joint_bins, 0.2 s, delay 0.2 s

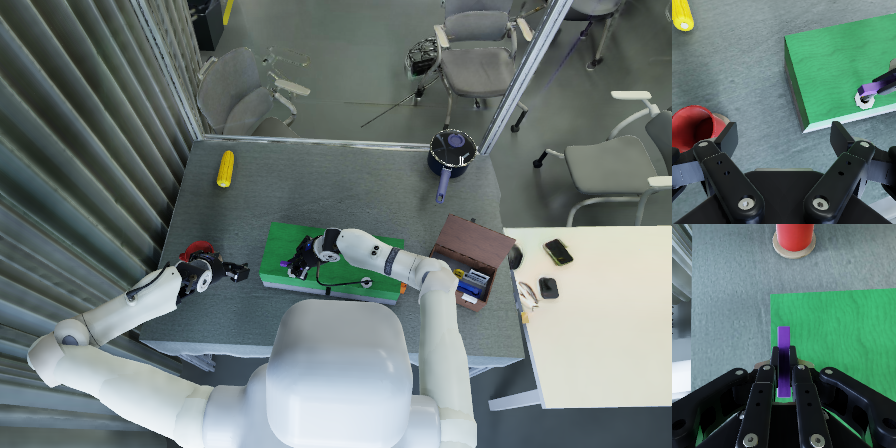R joints -73 -4 93 -67 15 -19 41, 418 123 184, 4 58 -81, 99 -13 -4, 12. L joints -57 71 -75 -123 -5 31 -42, 395 280 245, 54 -19 -82, -33 -94 0, 86. Camera -22 -19 1273, 47 2 -88, 5 -100 1

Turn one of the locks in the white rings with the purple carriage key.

129 129 129 129 129 128 126 0 128 128 128 128 128 128 128 247
